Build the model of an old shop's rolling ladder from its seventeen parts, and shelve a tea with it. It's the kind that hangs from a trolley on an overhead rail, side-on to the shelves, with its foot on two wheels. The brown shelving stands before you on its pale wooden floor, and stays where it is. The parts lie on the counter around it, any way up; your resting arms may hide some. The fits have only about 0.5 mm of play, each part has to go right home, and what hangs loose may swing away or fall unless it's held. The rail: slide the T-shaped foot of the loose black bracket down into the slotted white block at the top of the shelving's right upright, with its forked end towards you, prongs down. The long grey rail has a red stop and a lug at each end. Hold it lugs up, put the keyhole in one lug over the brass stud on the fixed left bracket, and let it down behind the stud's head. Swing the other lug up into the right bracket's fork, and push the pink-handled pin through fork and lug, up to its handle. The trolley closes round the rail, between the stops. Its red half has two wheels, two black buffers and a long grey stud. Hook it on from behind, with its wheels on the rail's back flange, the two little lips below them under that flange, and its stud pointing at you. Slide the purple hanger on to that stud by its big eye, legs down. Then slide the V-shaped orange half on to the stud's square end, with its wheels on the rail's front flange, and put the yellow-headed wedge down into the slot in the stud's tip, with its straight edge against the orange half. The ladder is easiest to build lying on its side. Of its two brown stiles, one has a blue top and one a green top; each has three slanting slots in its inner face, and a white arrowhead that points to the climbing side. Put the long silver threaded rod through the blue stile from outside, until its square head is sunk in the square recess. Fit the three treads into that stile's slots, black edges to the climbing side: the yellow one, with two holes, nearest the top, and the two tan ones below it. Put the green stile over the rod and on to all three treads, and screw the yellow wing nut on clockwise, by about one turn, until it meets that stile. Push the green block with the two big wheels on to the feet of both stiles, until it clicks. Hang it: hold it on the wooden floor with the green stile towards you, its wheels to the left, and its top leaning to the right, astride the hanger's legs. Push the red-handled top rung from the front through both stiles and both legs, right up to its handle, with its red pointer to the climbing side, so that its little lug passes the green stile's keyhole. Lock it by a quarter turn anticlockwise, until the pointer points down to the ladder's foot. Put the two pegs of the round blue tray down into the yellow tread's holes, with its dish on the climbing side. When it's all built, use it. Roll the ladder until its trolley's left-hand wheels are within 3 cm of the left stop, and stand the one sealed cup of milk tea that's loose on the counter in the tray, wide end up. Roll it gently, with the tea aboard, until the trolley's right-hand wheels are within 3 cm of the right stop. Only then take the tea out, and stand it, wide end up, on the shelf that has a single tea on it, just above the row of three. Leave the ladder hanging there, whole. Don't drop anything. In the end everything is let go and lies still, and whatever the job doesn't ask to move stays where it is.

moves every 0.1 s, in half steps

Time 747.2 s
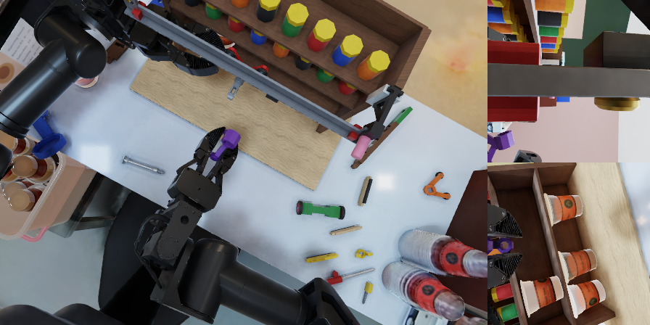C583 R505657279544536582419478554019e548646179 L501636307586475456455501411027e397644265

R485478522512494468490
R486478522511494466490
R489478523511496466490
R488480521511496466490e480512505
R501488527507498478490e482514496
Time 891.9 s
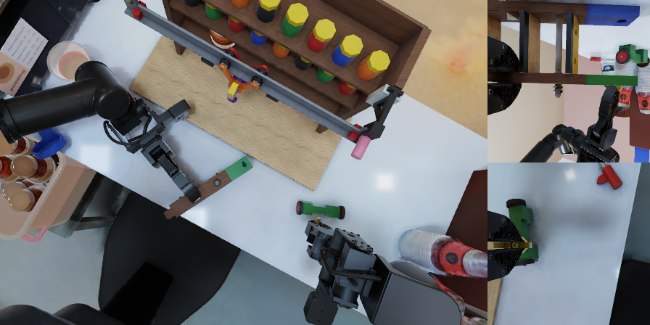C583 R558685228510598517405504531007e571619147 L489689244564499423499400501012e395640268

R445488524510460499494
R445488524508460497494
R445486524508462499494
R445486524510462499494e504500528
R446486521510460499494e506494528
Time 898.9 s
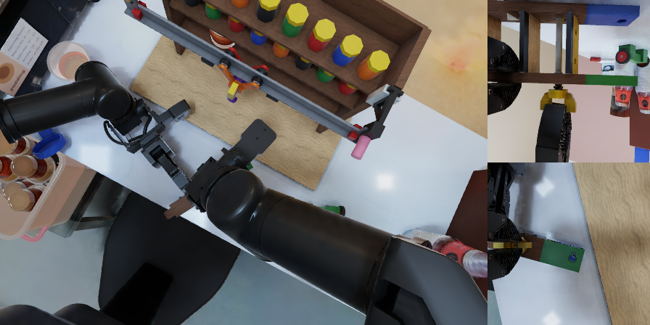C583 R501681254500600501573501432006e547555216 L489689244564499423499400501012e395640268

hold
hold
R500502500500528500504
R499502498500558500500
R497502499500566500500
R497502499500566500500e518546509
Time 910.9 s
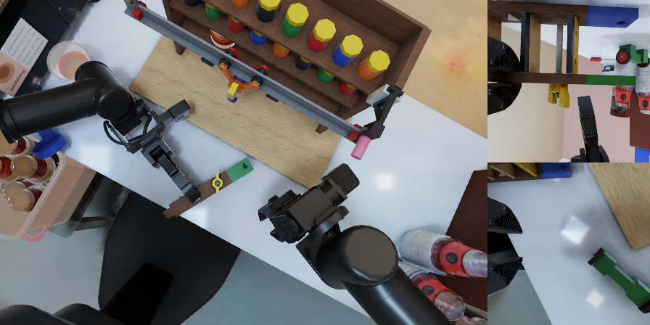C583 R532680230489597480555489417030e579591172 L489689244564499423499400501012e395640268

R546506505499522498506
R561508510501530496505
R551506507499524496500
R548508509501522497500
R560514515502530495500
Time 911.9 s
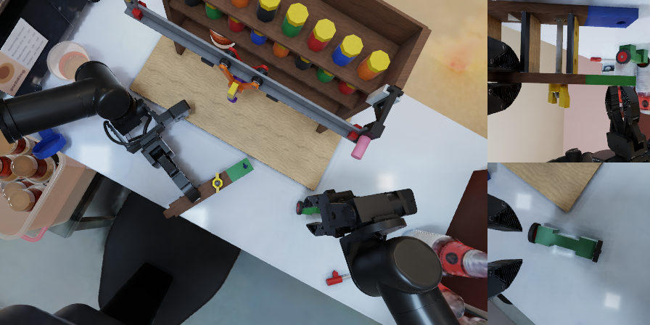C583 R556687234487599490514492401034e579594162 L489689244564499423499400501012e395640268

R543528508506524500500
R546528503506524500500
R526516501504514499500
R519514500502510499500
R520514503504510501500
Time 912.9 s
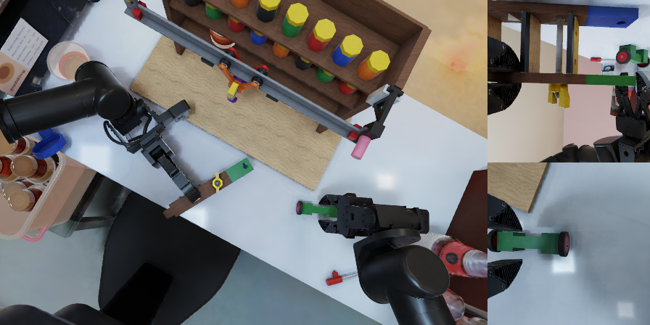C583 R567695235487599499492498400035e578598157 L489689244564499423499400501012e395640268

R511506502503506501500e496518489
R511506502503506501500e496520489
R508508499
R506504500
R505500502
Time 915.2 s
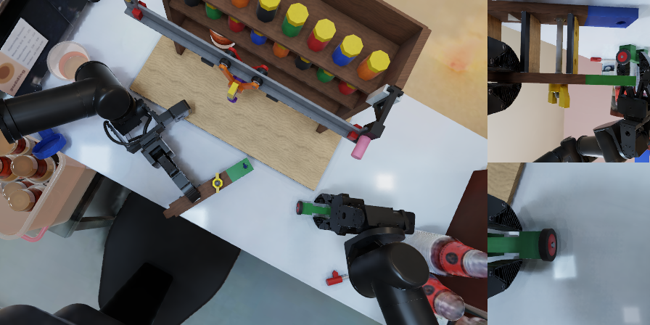C583 R568708236486599502487500401030e577607158 L489689244564499423499400501012e395640268

R498500501500500500466
R498500501500500500475
R498500501500500500483
R498500501500500500483
R498500501500500500483
L500492500
L500484500
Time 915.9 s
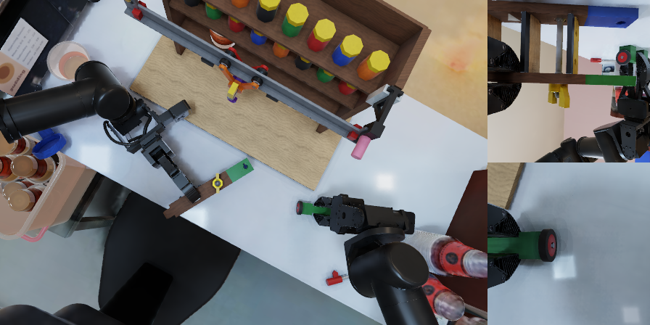C583 R568708236486599502487500401018e577607157 L489689244564500423500400500012e395640268

R498484501 L501470502
R498468501 L503454501
R503450501e500494481 L505442502496500495490
R503440503e501492478 L508440504495500493490
R501464502 L508458504498500494490
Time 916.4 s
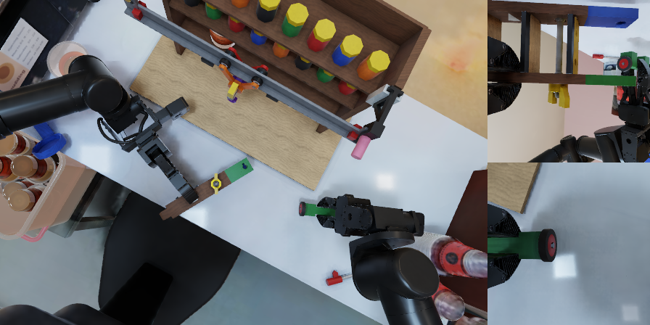C583 R567699236486599502488500401018e577606155 L488683244563501423502400500012e391638269

R501486502 L508472504
L507478502496500495490
L507478502496498495490
L507480502496498495490
L505480502496500495490
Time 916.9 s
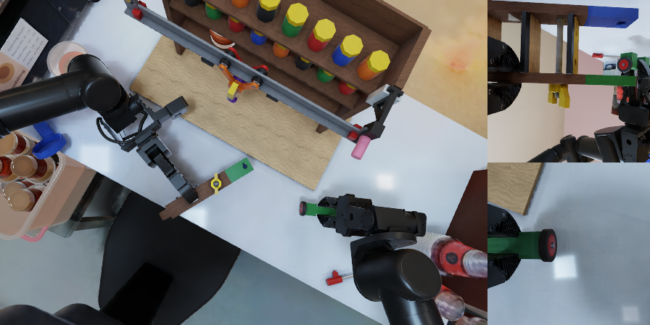C583 R567698236486599502488500401018e577605155 L488682244563502423502400500012e391638269

L508480504496500495490
L507480502
L507480502496500495490
L507480502496500495490
L507482502
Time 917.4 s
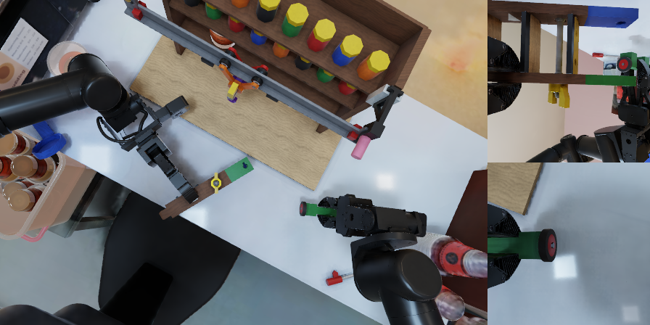C583 R567698236486599502487500401018e577605154 L488682244563501423502400500012e391638269

L506482500
L506482500
L507482502
R487496511506496492490 L530472500497490492490
R476490521509494484490 L555462500499482490490
R452484532514490478490 L566452500497478486490
R442482540518490472490 L570452501497478486490
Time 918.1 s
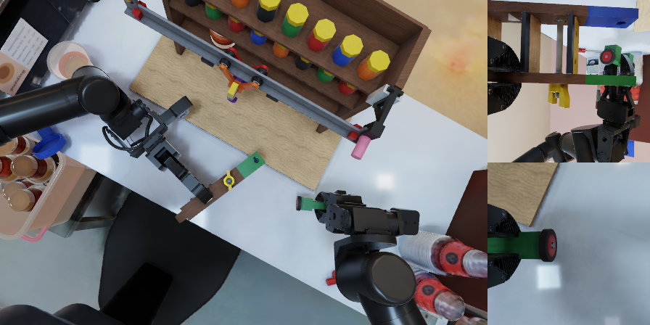C583 R564695241501600510491510401018e577606156 L498679244572500431499400498012e389641266

R431482539520488472490 L562454501498476488490
R434484530519488470490 L554456504498474488490
R438490518517486471490 L538462512499474490490
R440494511516484473490 L527464516500476494490
R450498496513484472490 L516470520501476497490
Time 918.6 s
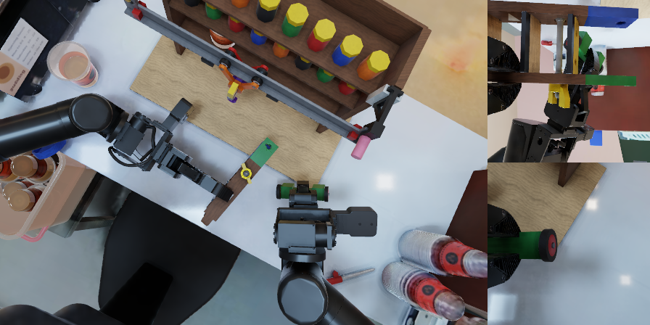C583 R553690249525593528506527404018e575613162 L508675246585499447496400495012e384645259

R456502488513484470490 L510470522499476498490
R463508473509482471490 L507474525498476501490
R469512460507478472490 L507476525496476501490e468510464
R479514448506478470490 L511478526493476505490e477512466
R485518440505476471490 L516478526489478506490
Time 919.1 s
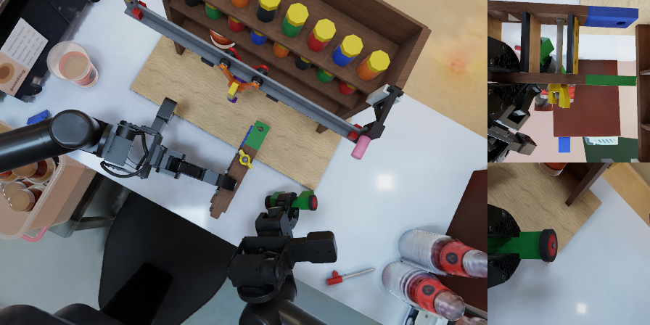C583 R546688242546576547533534412018e572620161 L510674252595507468506400496012e375647251

R491520433501476472490 L519476525489480504490
R494518430501476472490 L522478526487480507490
R491514431501474472490 L527476522486482507490
R491514431501472474490 L531474521485482505490
R485508440502470476490 L533476522485482505490
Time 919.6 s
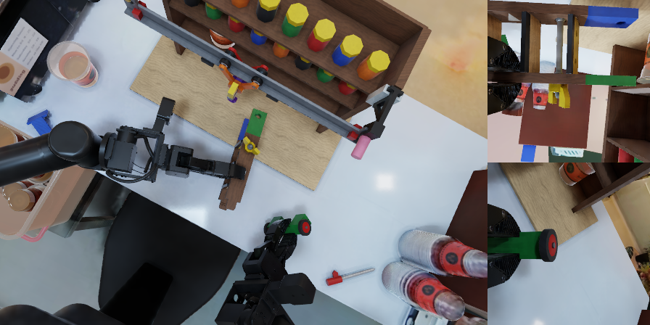C583 R544689228550560562561527425018e571619148 L516674258597516484517402508012e375650246

R482506443502470476490 L535478522485482505490
R470498458505468479490 L536478523485482505490
R465494466504466482490 L537478521485482505490
R450482486506464487490e498480465 L524476513492490501490
R443476501509464488490 L510474505496496495490
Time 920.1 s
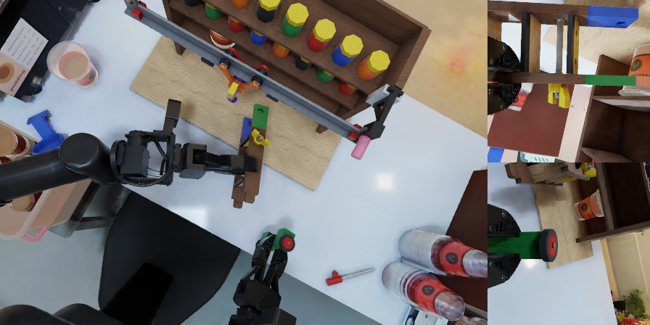C583 R534685222537547580585519450018e571614139 L522673262597523494523405520012e380654242

R463482504506480494490 L504480505
R463484511504484499490 L504482505
R447474523506478498490 L506482504
R444468528509476497490 L506482504
R450470526508478499490 L504480505
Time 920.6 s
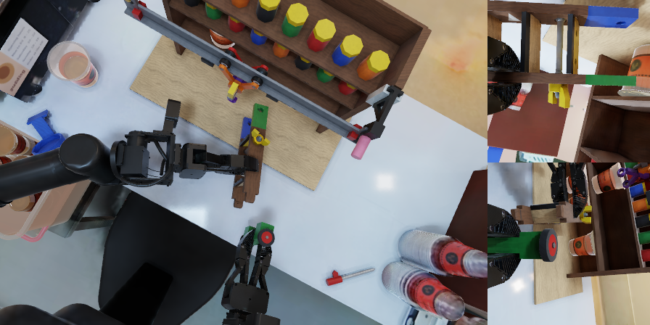C583 R523679227522541588593518468018e571612139 L522673262597523494523405520012e380654242

R457476524506482498490 L504482505
R465480521506486498490 L504482505
R470482517504488501490 L504482505
R473484514504490501490 L504482505
R486492507 L504482505
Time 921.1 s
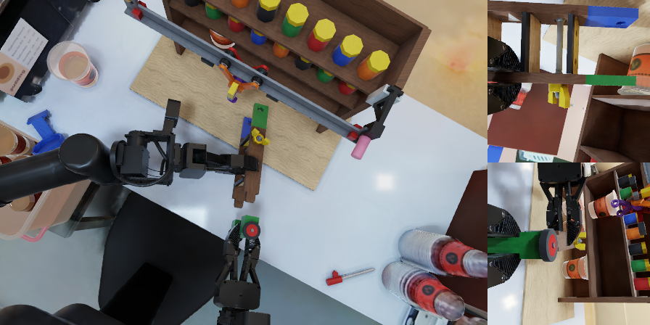C583 R516675231513538592596518479018e572612140 L522673262597522494523405520012e380654242

R493500511 L503484503
R497502516 L503490501
R497500516 L503494501
R496500514 L503496501
R498502511 L501496502
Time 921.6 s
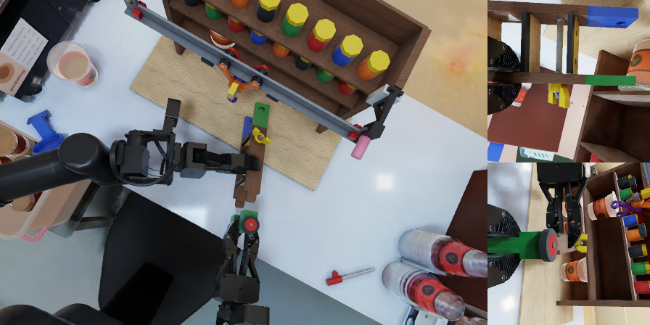C583 R515675234513538592596519479018e572613141 L522672262598521494522404520012e380654242

R498502511
R498502511
R498500511
R498500505
R497500503
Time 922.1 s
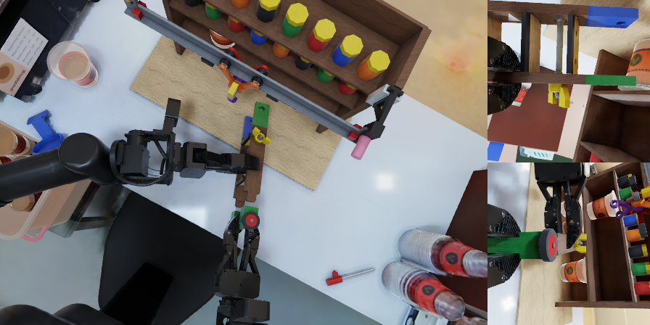C583 R515675236513537592596519479018e572614143 L523671263598521495521404521012e380654242

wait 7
R500502506499498498490
R502502512
R503502514
R502502512
R501502510
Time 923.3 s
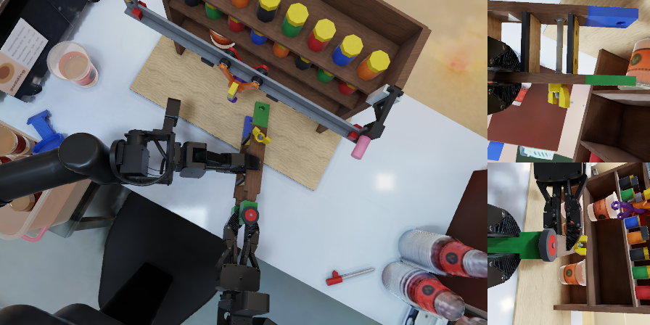C583 R516676238512538592596518480018e572614144 L523671263598520495521404521012e380654242

R501502510
R502502512
R502502512
R502502512
R502504512 L501500496
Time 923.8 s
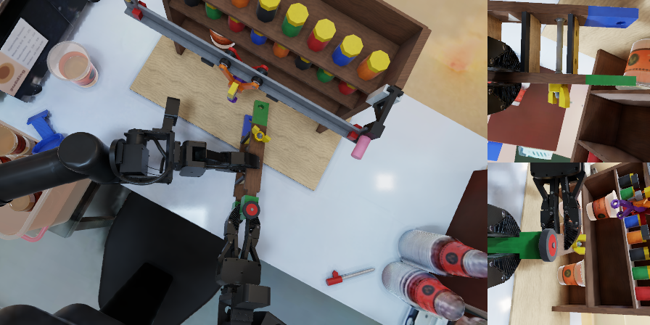C583 R516676241512538592596518480018e572615146 L522671264598521495521404521012e380654242

R502504512 L502500495
R502504512 L501498491
R501502510 L502496489
R501502510 L502498489
R502504512 L502498487
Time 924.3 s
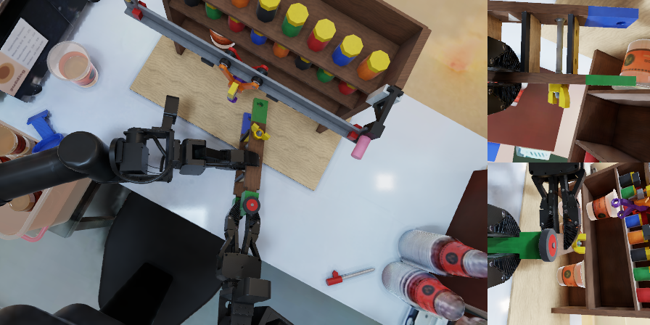C583 R516677243512538592596518480018e572616147 L522672265598521496521404520012e380654242

R503504509 L503496484
R502502506 L503496484
L503496484
L502496482
L502496482
L502496482
L502496482
L502496482
L503496484
L503496484
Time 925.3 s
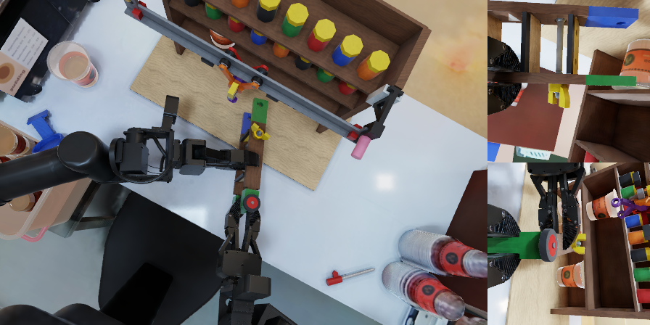C583 R516677244512538592596518480018e572616148 L522672265598521496521404520012e380654242

L504498486
L504498486
L502496487
L502496487
L502498487
L502498489
L502498489
L502498489
L502498489
L502498489
L502498489
L503498490
L503498490
L501498491
L501498491
L502498493
L502498493
L502498493
L502498493
L502498493
L502498493
L502498493
L502498493
L502498493
R501500502502500499490 L502498493
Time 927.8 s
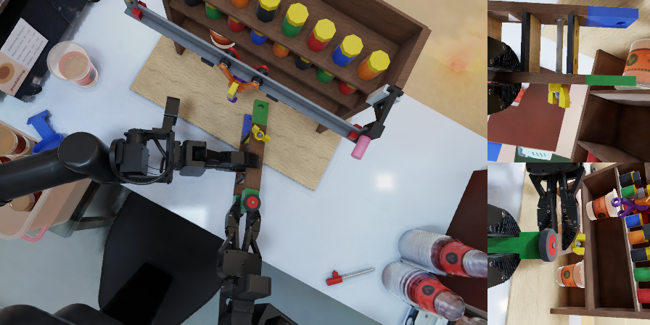C583 R517677244512538592596518480018e572616148 L522671264598521496521404520012e380654242

R499502504504500499490 L502498493
R499502504 L502498493
R499504504504498499490 L501498491
L501498491
L502498489
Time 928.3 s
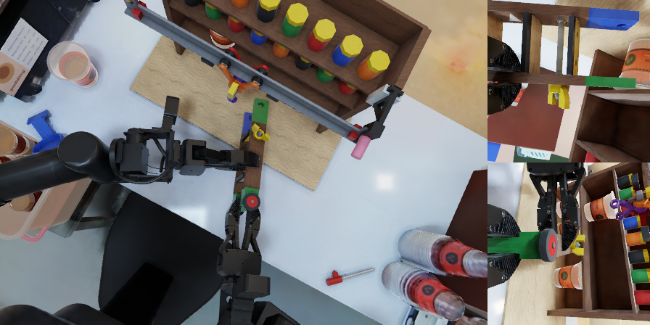C583 R517678245512535593597517481018e572617149 L522672264598521496521404520012e380654242

L502498489
L502498489
L502498489
L502498489
L502498489
L502498489
L502498489
L502498489
L502498489
L502498489
L502498489
R499498496 L502498489
R499498492 L502496489
R499498490 L502498489
R498498488 L501498491
R497498491 L502500493
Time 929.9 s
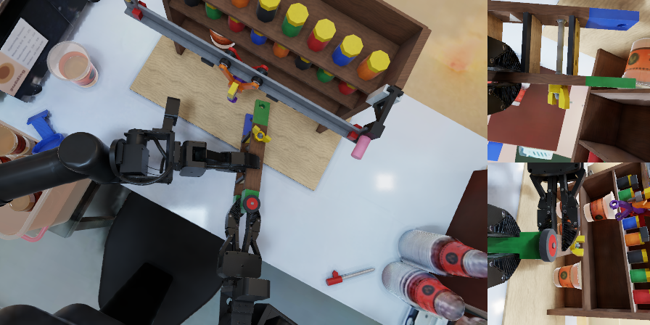C583 R517677244512534593597517482018e572617148 L522671263598521495521404520012e380654242

R498500494 L501500496
R497500497
R497500497
R499500496
R499500496
R497500497
R497500497
R499500496
R499500496
R497500497
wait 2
R497500497500500500514
R497500497500500500514
R497500499498500501511
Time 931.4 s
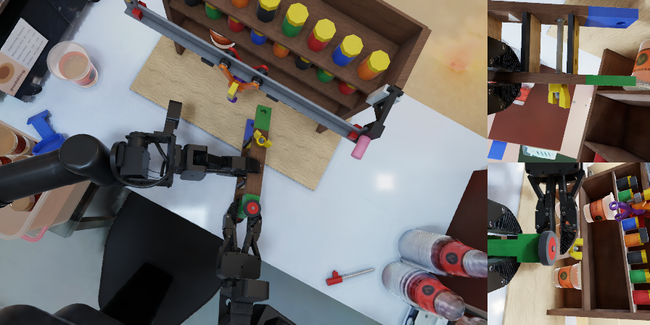C583 R516677244512534593597517482028e572617148 L523671261598520493521405521012e380654242

R501502497498502501505 L497504516
L497504516
L500502511
L499502509
R498492477 L499502509
R494486458 L499502509
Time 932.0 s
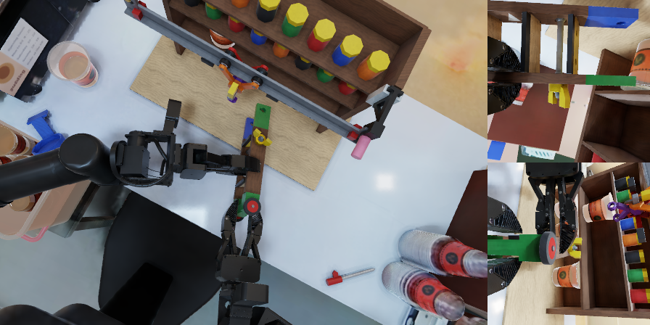C583 R516676241512534593597517481030e572616146 L523671262598520494521405521012e379654242

R493486445 L499502509
R493486445 L499502509
R508498451495504504500 L480502505510502503490
R520510455491506505500 L462502501517506505490
R540524463486510507500 L453502498521508505490
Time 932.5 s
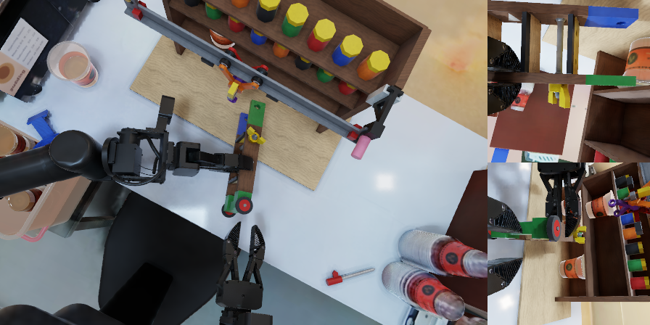C583 R518675230514538591596519478030e572611138 L518672263597523493524404512012e375651244

R553536471482514510500 L451502494524510507490
R557534476482516509500 L452502496522510507490
R558534477482516509500 L452500496522508509490
R558534477482516510500 L450500496524508508490
R555530481484514508500 L454500495522510507490
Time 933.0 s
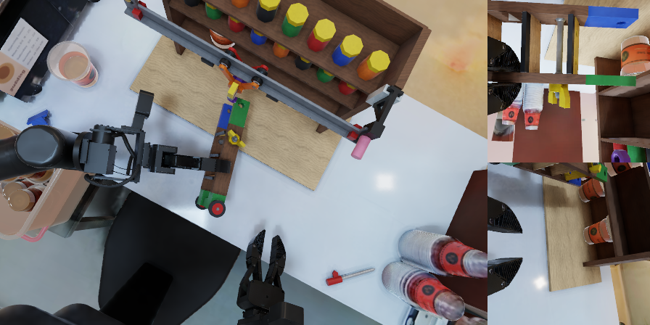C583 R532685223522555581589522461030e572603133 L505672262594532491531405490012e364643247

R555528481484516508500 L450502496524510508490
R557530482482518509500 L446502496529510509490
R544522487486514507500 L456500496522508507490
R543520489484516508500 L454500497524510507490
R550530485479522512500 L444500497532512508490e458454500
